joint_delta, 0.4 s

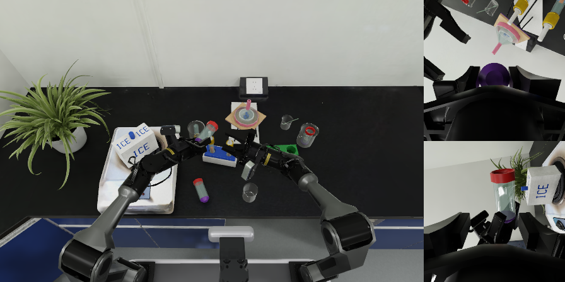R joints 15 93 -59 -64 -59 -28, 361 -22 317, 41 91 7, -10 12 -99, 62. L joints -21 81 -65 -63 24 32, 370 65 302, 67 -65 -35, 41 72 -56, 38. Camera -117 17 998, 57 1 -82, 0 -100 -2

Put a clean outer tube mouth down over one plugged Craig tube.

R501514508495516500501 L545536407596673653462
